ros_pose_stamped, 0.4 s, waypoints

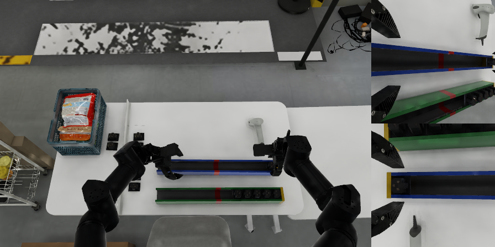R 480 -393 67, 0 0 -100, 100 -5 0, 72. L 496 18 50, -2 -62 -78, -100 3 0, 94. Camera 70 6 1362, 45 0 -90, -4 -100 -1
right_pose: {position: {x: 0.4797, y: -0.3926, z: 0.0669}, orientation: {x: 0.724, y: 0.690, z: 0.000, w: 0.000}}
right_gripper: {position: 0.0724}
left_pose: {position: {x: 0.4961, y: 0.0178, z: 0.0497}, orientation: {x: 0.657, y: -0.677, z: 0.230, w: 0.237}}
left_gripper: {position: 0.0938}

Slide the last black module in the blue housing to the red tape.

right_pose: {position: {x: 0.4797, y: -0.3925, z: 0.0667}, orientation: {x: 0.723, y: 0.690, z: 0.001, w: 0.000}}
right_gripper: {position: 0.0719}
left_pose: {position: {x: 0.5000, y: 0.0219, z: 0.0457}, orientation: {x: 0.654, y: -0.682, z: 0.225, w: 0.236}}
